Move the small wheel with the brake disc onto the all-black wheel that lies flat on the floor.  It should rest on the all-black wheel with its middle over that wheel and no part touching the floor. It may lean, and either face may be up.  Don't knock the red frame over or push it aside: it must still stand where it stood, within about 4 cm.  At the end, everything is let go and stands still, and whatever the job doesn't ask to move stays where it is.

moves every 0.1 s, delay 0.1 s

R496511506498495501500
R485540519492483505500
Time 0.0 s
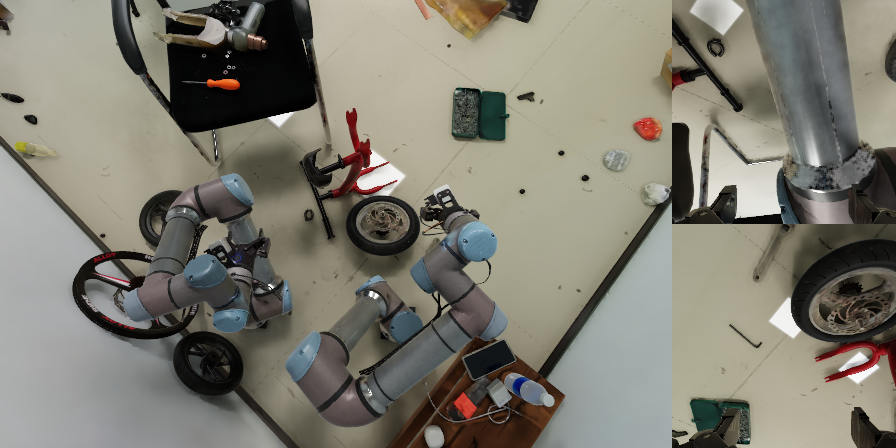C578 R573732311506587549400503507088 L422734296488558580401490492088

R464581534484466509500
R438621543477449513500
R443606536480455512500
R425621528478449513500
R442589516484463510500
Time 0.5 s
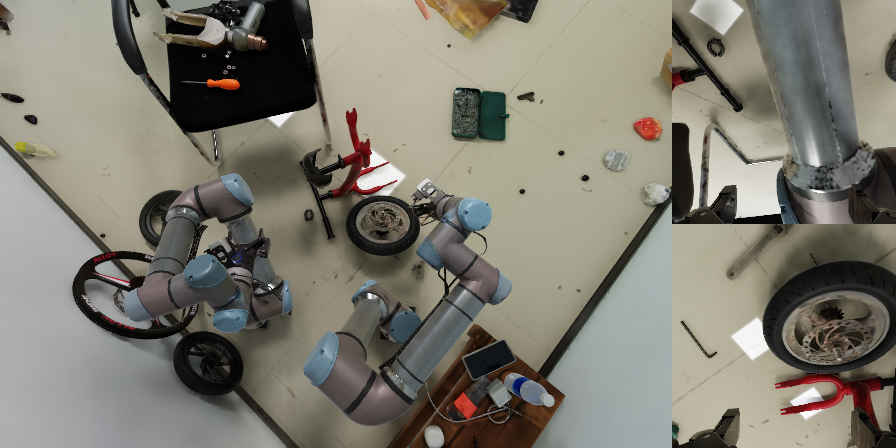C578 R562756320484593533404493474088 L422734296488558580401490492088

R433593508484461511500
R441579501487467509500
R455558499490475507500
R470538498494484505500
R483521498496491503500
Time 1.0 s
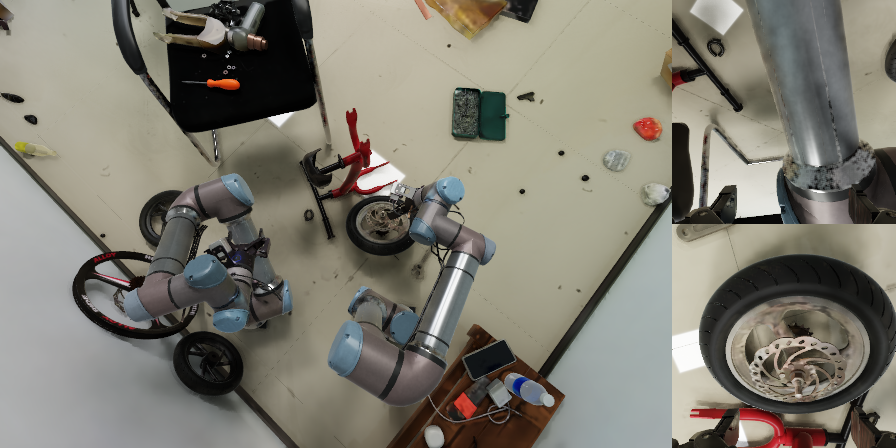C578 R544781323466594508421477443088 L422734296488558580401490492088

R492510499498496501500
R496505500
R498502500
hold
hold
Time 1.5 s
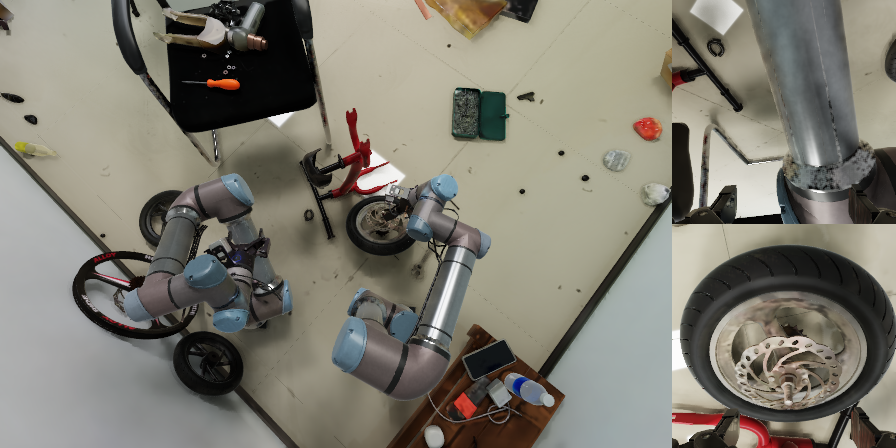C578 R541785322465593504425474439088 L422734296488558580401490492088

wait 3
R497511502
R489536504
R480559505501500501500
R477565503
R480552502
R486535500
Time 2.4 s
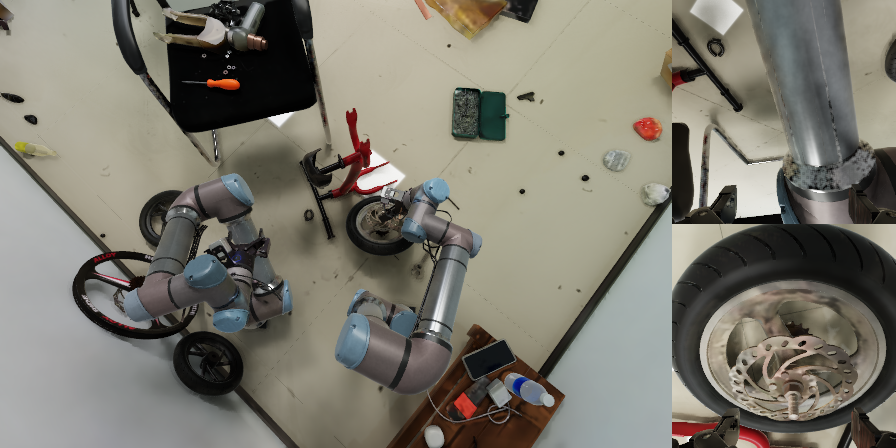C578 R538796324465593505425474439088 L422734296488558580401490492088

R492519500
R496509500
R498504500
R499502500
hold
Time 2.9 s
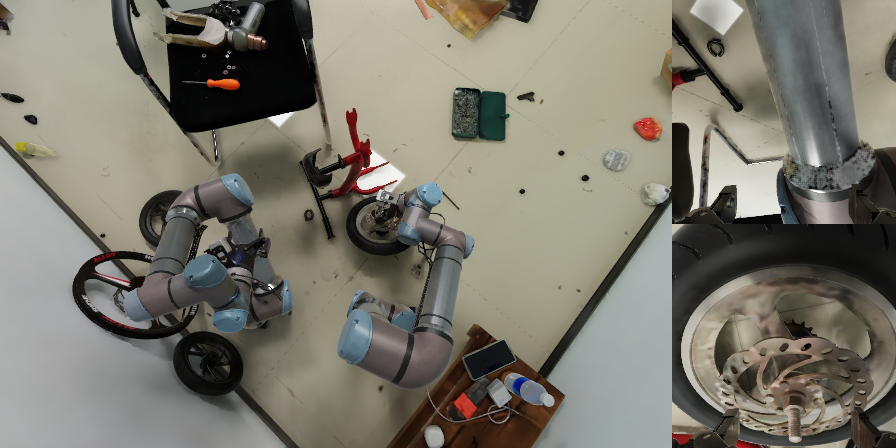C578 R535803324464593505425474439088 L422734296488558580401490492088

hold
hold
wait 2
R500499500500500500460
R500499500500500500460
R500499500500500500460
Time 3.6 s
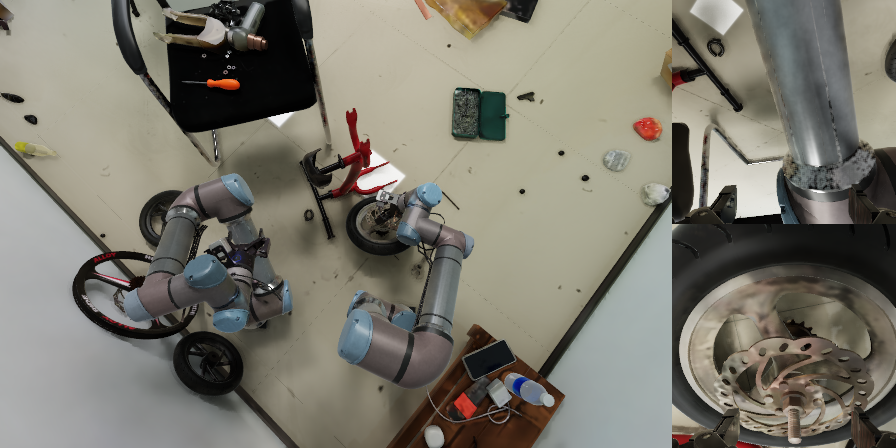C578 R535803324464593505425474439088 L422734296488558580401490492088

hold
R500499500500500500460
R500499500500500500460
R500500500500500500460
R500500500500500500460
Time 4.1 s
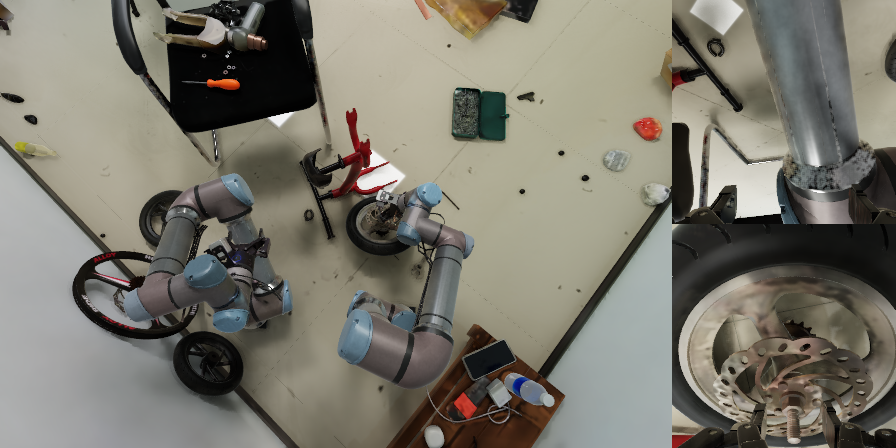C578 R535803323464593505425474439042 L422734296488558580401490492088

R500500500500500500464
R500500500500500500479
R500500500500500500490
R500500500500500500490
R500500500500500500490
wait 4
R501497496504500500490 L500497498
R501493491508500500490 L500495496499500501500
R501490487512500501490 L499492494
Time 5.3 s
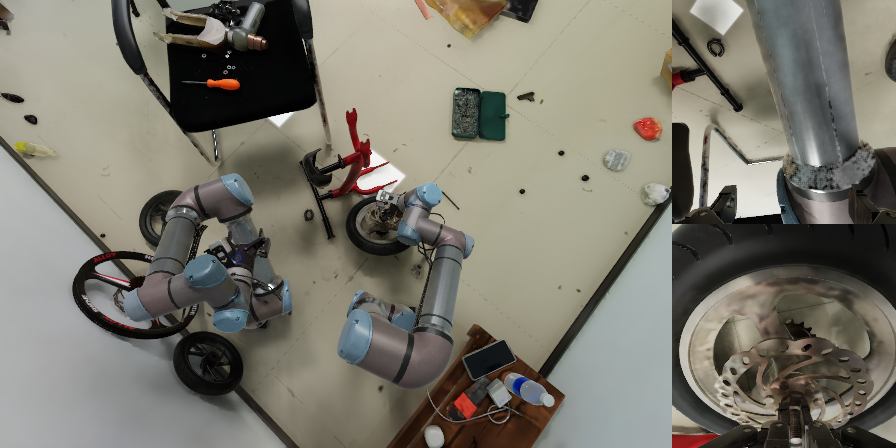C578 R535803323464593505425474439011 L421734296488558580401490492088

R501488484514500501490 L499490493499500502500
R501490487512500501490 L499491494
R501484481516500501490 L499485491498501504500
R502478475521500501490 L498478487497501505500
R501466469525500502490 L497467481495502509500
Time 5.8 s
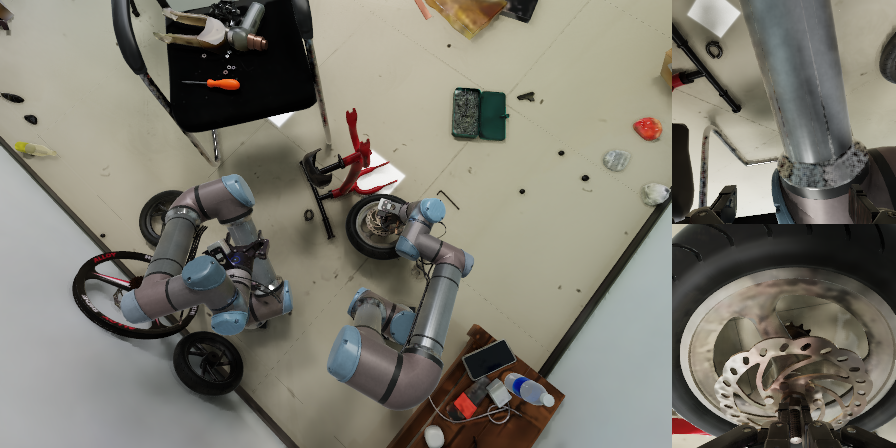C578 R535799319463591517425482436011 L421731294487559580401488493088

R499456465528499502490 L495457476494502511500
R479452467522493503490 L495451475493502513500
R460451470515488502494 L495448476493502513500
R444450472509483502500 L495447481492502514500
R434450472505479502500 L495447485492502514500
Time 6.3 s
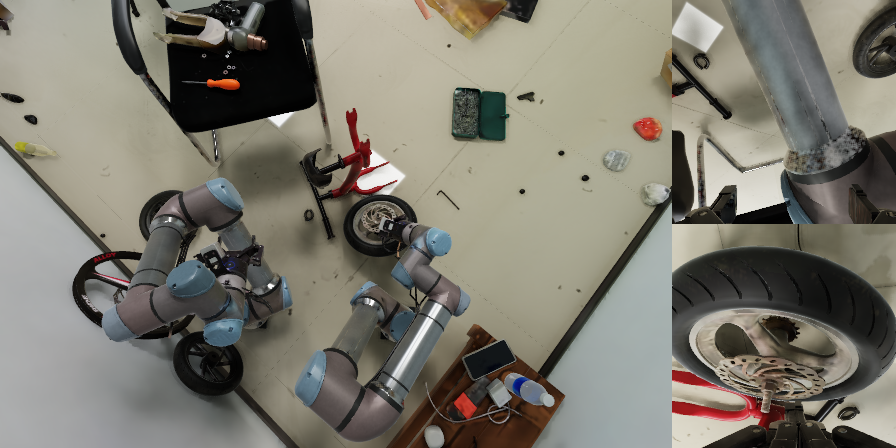C578 R532786309460584537429496430000 L420719288481562576403476496088

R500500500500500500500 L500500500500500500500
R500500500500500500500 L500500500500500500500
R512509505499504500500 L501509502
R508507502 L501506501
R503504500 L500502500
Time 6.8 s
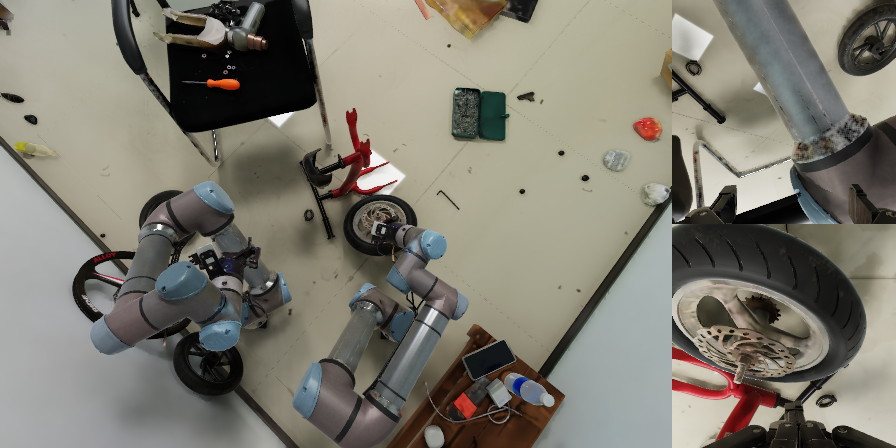C578 R526781307457583536433498425000 L419713286479563575404472497088

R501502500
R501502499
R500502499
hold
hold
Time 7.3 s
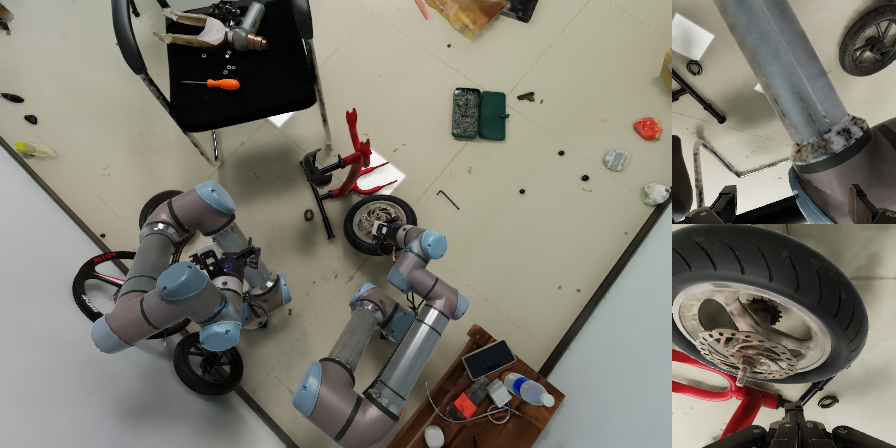C578 R526781307457583536433497426000 L419714286479563575404472497088

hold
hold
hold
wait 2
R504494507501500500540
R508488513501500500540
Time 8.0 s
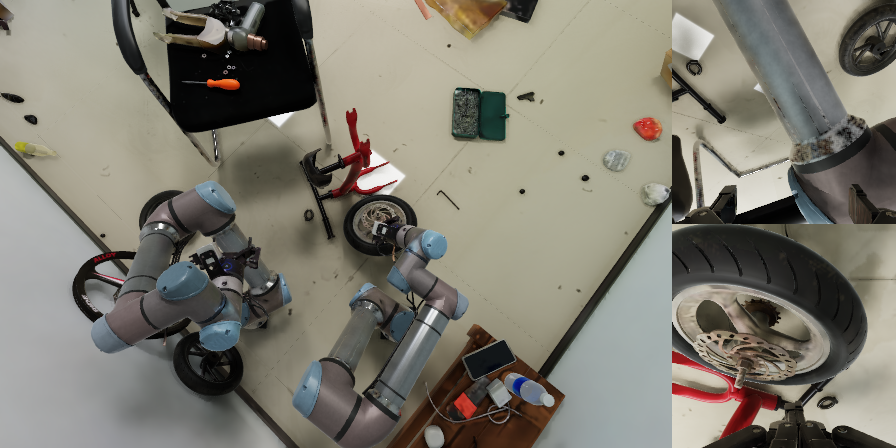C578 R526782307457583535433497426000 L419714286479563575404472497088

R508487513501500500540
R507488512501500499540
R505492508500500499540
R503495505500500500540
R501497502500500500540
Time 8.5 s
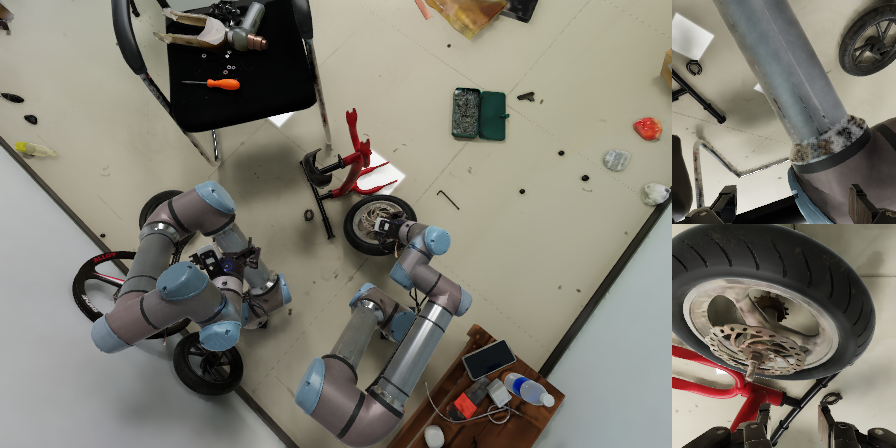C578 R528779310457583536433497426041 L419714286479563575404472497088

R501498501500500500540
R500499501500500500536
R500499500500500500521
R500500500500500500509
R500500500500500500508
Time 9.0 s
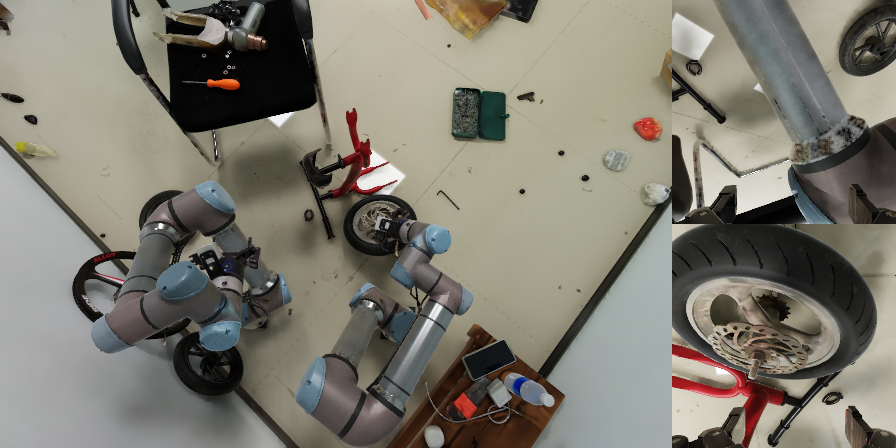C578 R528779310457583536433497426084 L419714286479563575404472497088

hold
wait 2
R501500501499499500500
R505500505495496499500
R510500512489492498500
R516503520483487497500
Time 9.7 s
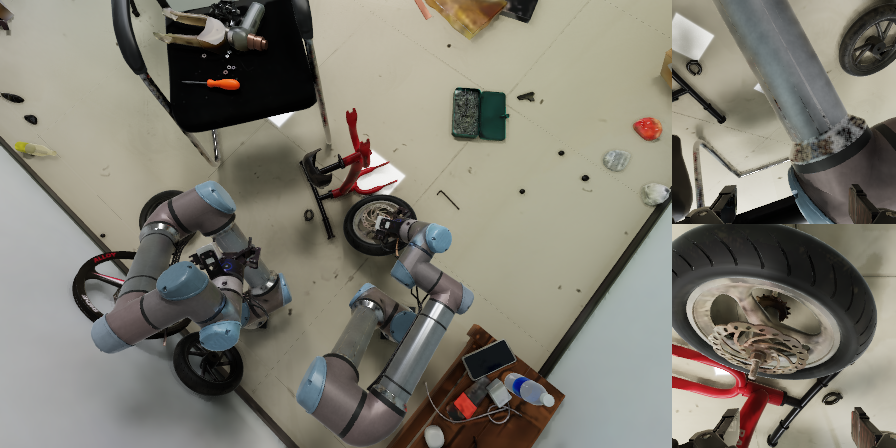C578 R529778311457583534434496425088 L419714286479563575404472497088

R521508528478482497500
R523515534474479496500
R523521538474478496500
R519524537476479496500
R515522530481483497500
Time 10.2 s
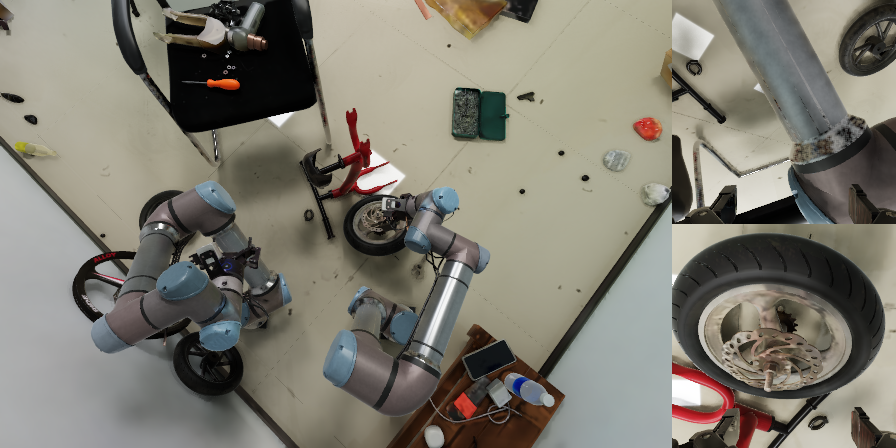C578 R535781319456589507447480417088 L419714286479563575404472497088

R509516521487488498500
R505511512493493499500
R503506506496496499500
R502503503
R501501501
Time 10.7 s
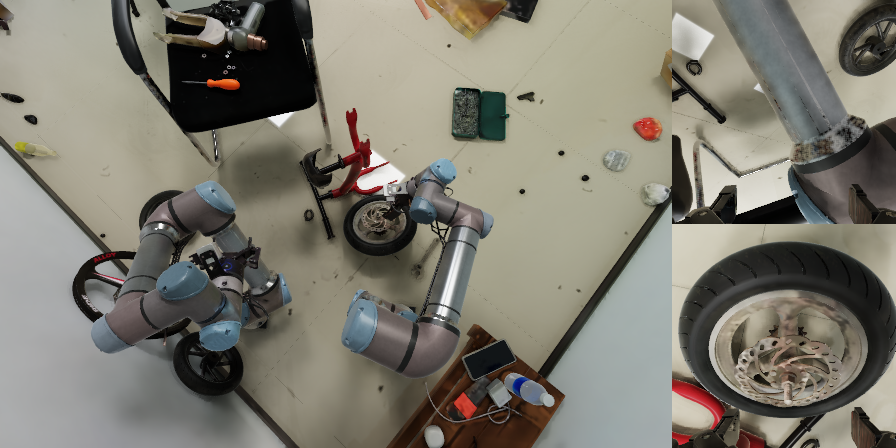C578 R537786325458590490457470415088 L419714286479563575404472497088

hold
hold
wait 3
R496511500
R486535498
R475557495
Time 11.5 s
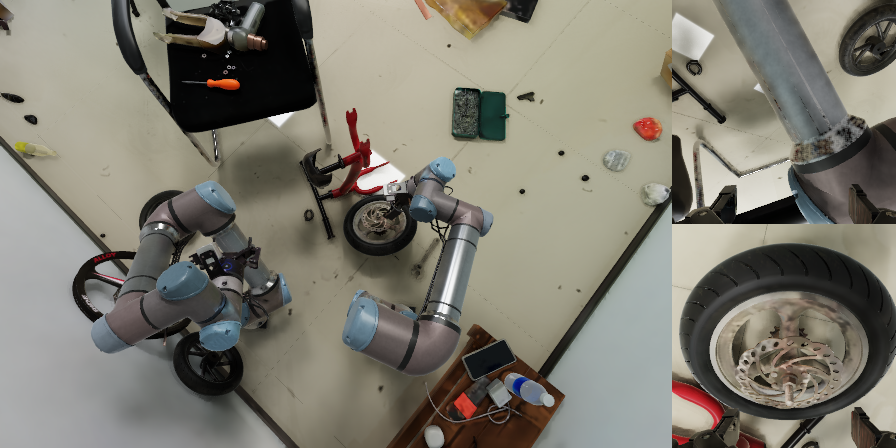C578 R537786325459590489457470415088 L419714286479563575404472497088

R472563493
R477550493
R484533494
R491519496
R495510498
